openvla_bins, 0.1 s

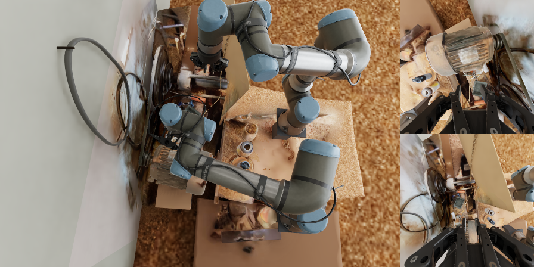R 33 -240 911, 3 20 98, 97 24 -7, 26. L -85 13 1106, 3 27 96, -88 -45 16, 53. Camera 1403, 0 -26 -97

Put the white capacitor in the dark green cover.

133 122 111 125 125 123 76 124 113 147 119 120 121 156
